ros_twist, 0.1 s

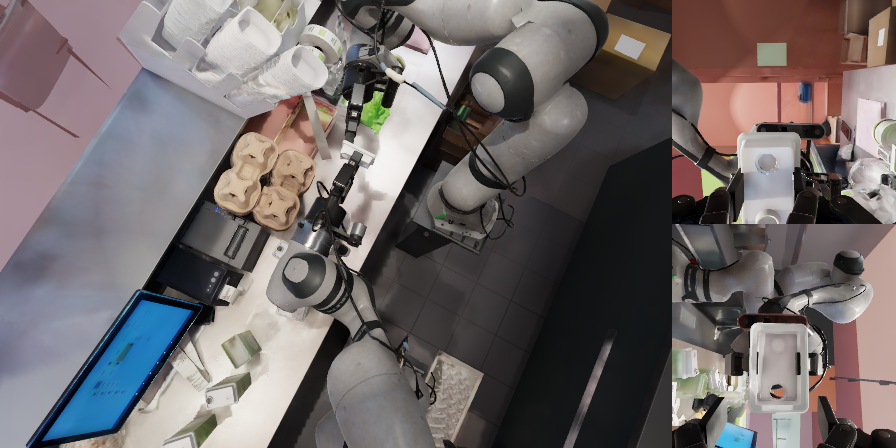R 319 -198 397, -32 94 10, 0 -11 99, 74. L 282 -157 403, 1 -100 -1, 1 1 -100, 40. Camera 185 125 1210, 8 -16 -98, -88 -47 0

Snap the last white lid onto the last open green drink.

right_twist: {linear: {x: 0.006, y: -0.087, z: 0.000}, angular: {x: 0.00, y: 0.00, z: 0.00}}
right_gripper: {position: 0.074}
left_twist: {linear: {x: 0.010, y: 0.104, z: -0.028}, angular: {x: 0.31, y: -0.11, z: 0.03}}
left_gripper: {position: 0.000}
